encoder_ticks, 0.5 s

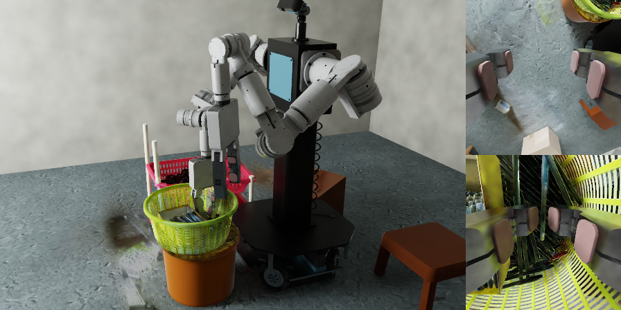R joints -50 102 41 -63 23 98 123, 402 -23 336, 0 0 -100, -97 -25 0, 26. L joints -144 -81 114 -107 -54 149 -14, 459 415 673, -5 1 -100, -69 -73 3, 102. Camera 901 1675 1273, -32 -88 -34, -94 34 0
1478,3204,2510,1327,2311,3161,3452,26,412,1131,3346,833,1431,3744,1885,102

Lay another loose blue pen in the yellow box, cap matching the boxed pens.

1485,3201,2490,1343,2328,3142,3456,13,412,1131,3346,833,1431,3744,1885,102
